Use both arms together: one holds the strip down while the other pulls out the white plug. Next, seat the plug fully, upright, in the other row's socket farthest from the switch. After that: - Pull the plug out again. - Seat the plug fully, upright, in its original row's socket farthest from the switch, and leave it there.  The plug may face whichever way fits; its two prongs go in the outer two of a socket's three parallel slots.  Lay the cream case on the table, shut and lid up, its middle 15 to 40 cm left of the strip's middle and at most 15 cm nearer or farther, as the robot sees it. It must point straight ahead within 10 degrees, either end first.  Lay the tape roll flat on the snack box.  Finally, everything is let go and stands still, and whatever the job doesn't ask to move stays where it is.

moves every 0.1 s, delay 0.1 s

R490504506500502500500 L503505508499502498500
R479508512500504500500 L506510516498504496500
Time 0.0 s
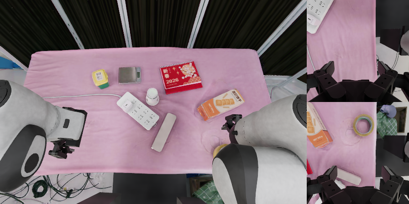C569 R559643268501600501496501400085e553560149 L435645274497600499491498400085e428559158

R467513519500506500500 L510516525497506494500
R458519524499508501500 L513521532496507492500
R455523527498508501500 L516525536494507491500
R465519522497506502500 L515521529494505492500
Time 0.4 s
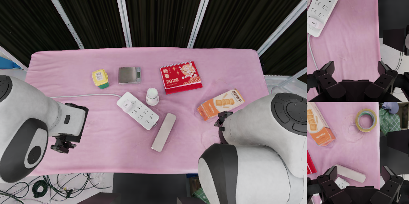C569 R551645272502600503491504400085e552559152 L436648279501600499486499401085e428557162

R466518523497506502500 L515521530494506492500
R464517525497507502500 L516521532495506492500
R459518527498509502500 L517521534495507491500
R465516522498507502500 L514517527496505493500
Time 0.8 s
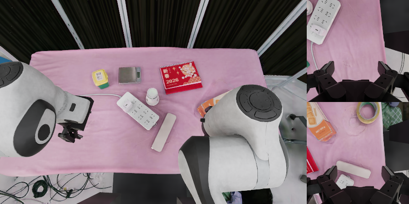C569 R541650278502600503483503401085e551555161 L439653288508600495480497402085e427553177

R463518522497506502500 L514519529495506493500
R462519524497507502500 L515520531496506492500
R457520527498508503500 L516522534496507491500
R464517522498506503500 L513519528496506493500
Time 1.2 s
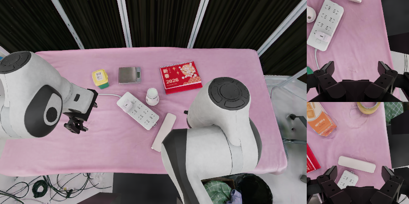C569 R533653283503600503478503403085e550553168 L442657294513599492475496403085e427551187

R463518522497507503500 L513520529496506494500
R462519523497508502500 L514521532496506493500
R457520526498509502500 L516522535496507492500
R464517521498506502500 L513519529496505493500
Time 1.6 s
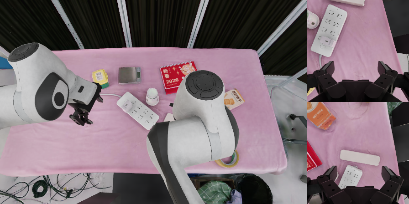C569 R523656288502600502471503404085e549552178 L445661301518598489469495405085e428551198

R463519522498506502500 L512521530496506493500
R463519524498507501500 L513522531496506493500
R459521527498508501500 L515523533495507492500
R468518522498506500500 L512519526495506493500
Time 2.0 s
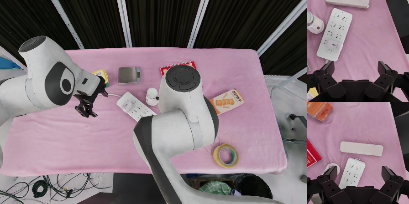C569 R513660293500600502464502407085e547552187 L447666309523596486463495407085e430553210

R467520524498505500500 L513520527495506493500
R466521526498506499500 L513521528495506492500
R462522528499507499500 L515522531495507491500
R468519523499505499500 L511519525495506493500
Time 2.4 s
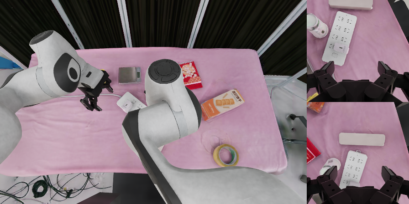C569 R504664299500600501458501409085e546552197 L451671316528594482458495410085e432556221

R466521524499506500500 L510521527495506493500
R465522525499506500500 L511523528495507492500
R462524528499507499500 L512525531495507491500
R469521523499505499500 L510521525496506493500
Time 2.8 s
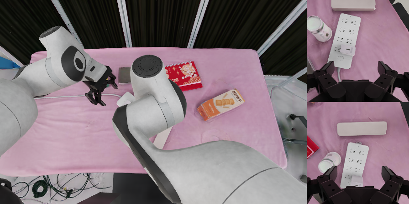C569 R494668304500600501453501412085e545555208 L453676323532592477452495413085e433561231

R467523524499506499500 L511523526496506492500
R466525525499507499500 L513525526495507491500
R462527528500508499500 L515527528495508490500
R469523523499506500500 L512523524496506492500
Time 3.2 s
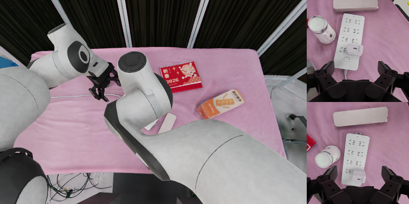C569 R485672310500600500447500415085e543559218 L456682329536589472446496416085e434568241

R470527523499506500500 L511526522496506491500
R474528523500506499500 L511526518496506491500
R476528523500506499500 L511525516496506491500
R477527522500505499500 L510524514496505492500
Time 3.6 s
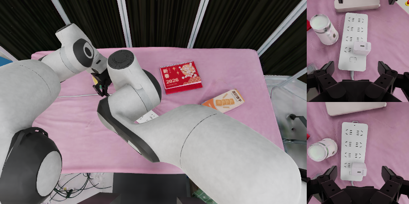C569 R476678315499600499441499419085e540564227 L458689335540586467440497420085e433576250

R480524519500504499500 L509521513497504493500
R485522517501504498500 L508518509497503493500
R489520515501503498500 L507515506497503494500
R492518512501502498500 L506512504498502494500
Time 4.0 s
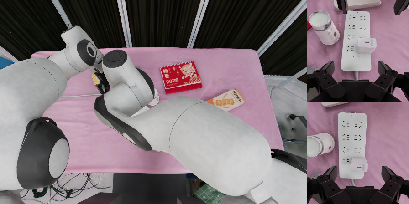C569 R472683318499600499438498422085e537568232 L459694337542584464438498422085e433581255

R493516511 L506510503498502495500
R493516511501502499500 L506510502498502495500
R493516510 L506510502498502495500
R494516510501502499500 L506510502498502495500
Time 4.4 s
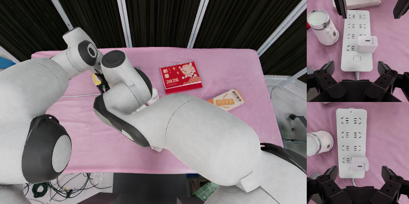C569 R470686319499600499436498423085e536570235 L459697337543582462436498423085e432583257

R495514509 L505509502498501495500
R496512508 L505507502498501496500
R497509507 L505505503498500496500
R497508507 L505503503499500497500
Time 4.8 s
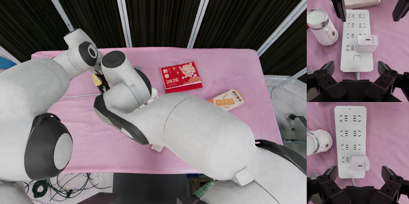C569 R470687320498600498436497424085e536572236 L459698337543582462435499424085e432585258

R497508506 L505503502499500497500
R497507505 L505503502499500497500
R498506504 L504503501499500497500
R499503502 L503503501
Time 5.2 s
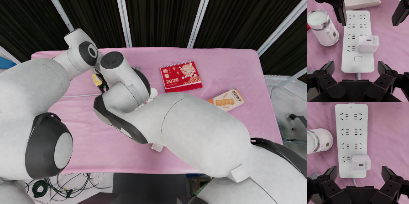C569 R469689321499600499435499424085e535573237 L460698337544581461435499424085e432585258

L501502501
hold
R501498500
R501498499
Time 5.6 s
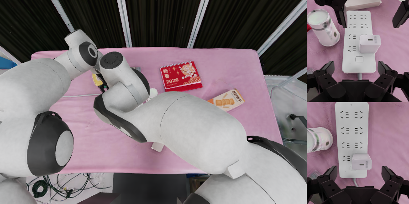C569 R469690322500600499435499424085e534574238 L460699337546580461435500424085e431587259

R501499499
R501499498
R501499498
R501499498
R501499498
R501499498
R501499498
R501499498
R501499498
R501499498
R501499498
R501499498
R501499498
R499506498500500499490 L501503496500500500460
R497513498500500499490 L503506494500500500460
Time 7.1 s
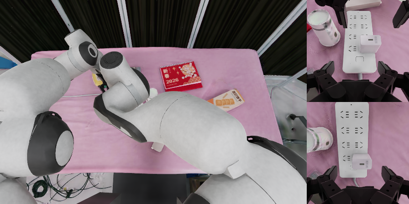C569 R469690322500600499435499424085e534574238 L460699338546580461435500424082e432587259

R495525498500499500490 L505513489500499500460
R493534499 L507517487500499500474
R493533502 L506517489501499501490
R494534504 L505517492
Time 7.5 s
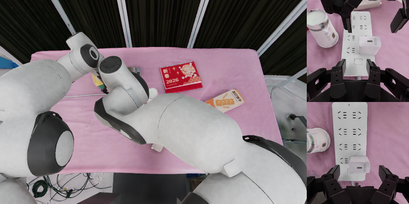C569 R468694320500600499436500423075e534574239 L462702335546579460435499424041e432587259

R495531506 L504515495
R496528507 L503514496
R496525507 L502514497
R496521507 L502513498
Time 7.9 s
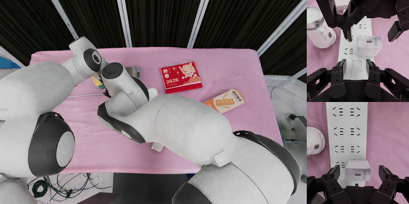C569 R468701319500600499436499423075e532577241 L463705333546579460436499423040e432587259

R495519507 L502512499
R495517507 L502512501
R495517507 L501513502
R496518508 L501514502
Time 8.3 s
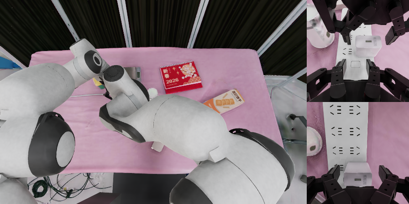C569 R468705319500600499436499423075e532579243 L463706332546579460436499423040e432587259

R496517508 L501514502
R496514508 L502513502
R495511508 L502511503
R495509508 L502510503
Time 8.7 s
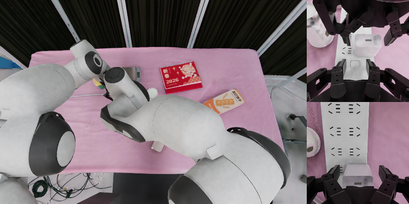C569 R468707319500600499436499423075e531580244 L463708332546580461436499423040e432587260

R495508508 L501508502
R495507508 L501506502
R496506506 L500503501
R497504504
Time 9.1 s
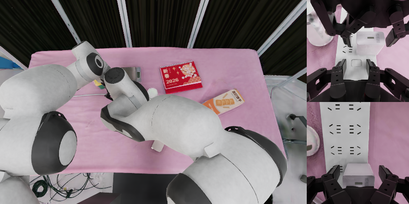C569 R467709321500600499436499423075e531581244 L463710332546580461436500423040e433588260

R499501502
hold
R501497500
R501497499
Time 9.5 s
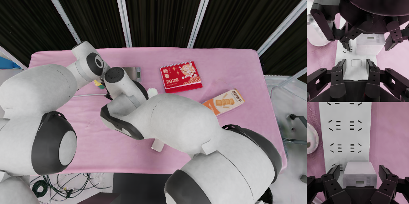C569 R467710321499600500436499423075e530583245 L463710333546580461436500423040e433588260

R501498498
R501498498
R501498498
R502498498
R502498498
R502498498
R502498498
R502498498
R502498498
R502498498
R502498498
R502498498
R502499498
R502499498
R501499498
hold
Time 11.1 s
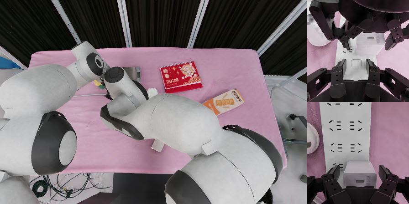C569 R467709321500600500436499423075e530582245 L463710333546580461436500423040e433588260

hold
hold
hold
hold
R500500501500500500460 L500505501
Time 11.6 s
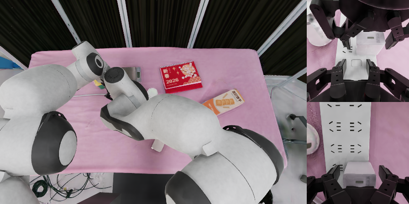C569 R467709321500600500436500423075e530582245 L463710333546580461436500423040e433588260

R499500501500500500460 L500509501
R499500501500500500460 L500516501
R499500501500500500460 L500521501
R499500500500500500460 L500524501
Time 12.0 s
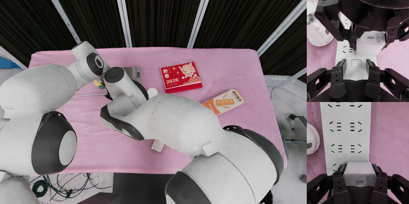C569 R467709321500600500436500423047e530582245 L463710333546580461436500423040e433588260

R499500500500500500460 L500527501
R499500500500500500460 L500530501
L500533501
L500536501
L500539501
L500542501
L500542501
L500542501
L500542501
L500542501
L500542501
L500542501
L500542501
L500542501
R499494500 L500542501
R500488500 L500542501
R500481500 L500542501
R500474500 L500542501
R500467500 L500542501
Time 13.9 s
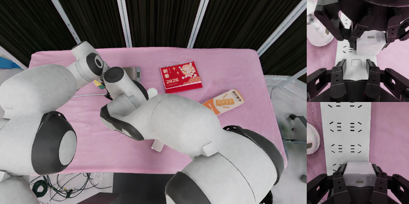C569 R467708321500600500436500423047e530581244 L463710333546580461436500423040e433588260

R500461500 L500542501
R500467499 L500542501
R501479499 L500542501
R501493497 L500542501
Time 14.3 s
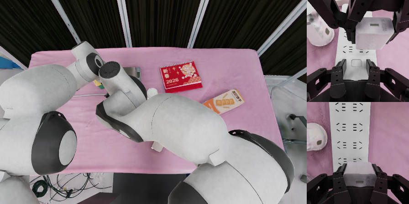C569 R467699322502600501437502423047e531578242 L463710333546580461436500423040e433588260

R501501496498501502490 L500542501
R500503495498501502490 L500542501
R500503496498501502490 L500542501
R500502497 L500542501
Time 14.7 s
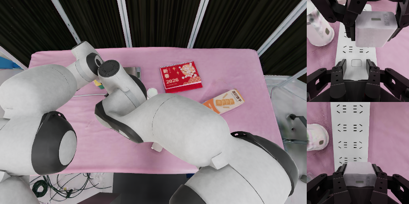C569 R467698321502600501436502423047e531577241 L463710333546580461436500423040e433588260

L500542501
L500542501
L500542501
L500542501
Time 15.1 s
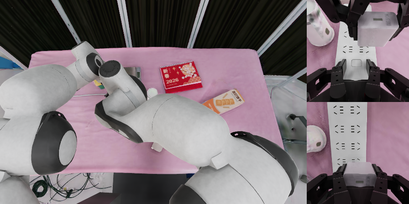C569 R467699321501600500435500424047e531577241 L463710333546580461436500423040e433588260

L500542501
L500542501
L500542501
L500542501
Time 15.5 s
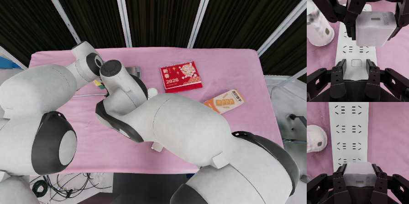C569 R467699321501600500436500423047e532577241 L463710333546580461436500423040e433588260

L500542501
L500542501
L500542501
L500542501
R509500496499500501490 L500527501
R517500491498500502490 L500512501
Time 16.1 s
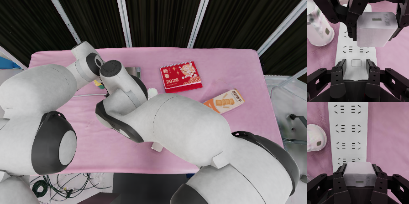C569 R467699321500600500436500423047e532577241 L463710333546580461436500423040e433588260

R523499488497500502490 L500500501
R532497483497500502490 L500492501
R538496479496500503490 L500483500
R535495479497500503490 L500480500
